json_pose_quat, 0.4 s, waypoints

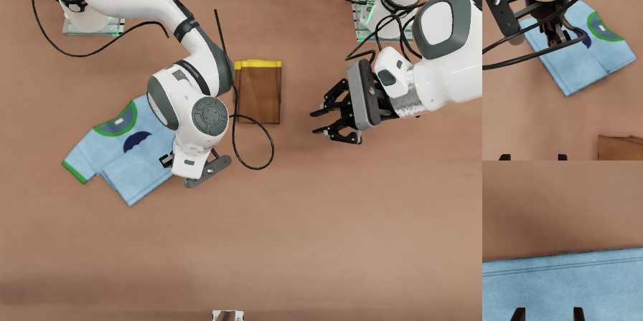R 564 -143 142, -9 -32 -94, 61 -76 20, 36. L 546 190 338, -3 -67 -74, -98 -12 15, 36. Camera 873 28 1040, -32 -1 -95, -2 100 0
{"right": {"position": [0.564, -0.143, 0.142], "rotation": [0.138, 0.934, 0.315, -0.096], "gripper": 0.036}, "left": {"position": [0.546, 0.190, 0.338], "rotation": [0.286, 0.714, -0.600, 0.218], "gripper": 0.036}}

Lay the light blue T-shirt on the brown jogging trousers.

{"right": {"position": [0.598, -0.192, 0.142], "rotation": [0.094, 0.822, 0.556, -0.078]}, "left": {"position": [0.517, 0.106, 0.270], "rotation": [0.215, 0.797, -0.549, 0.131]}}
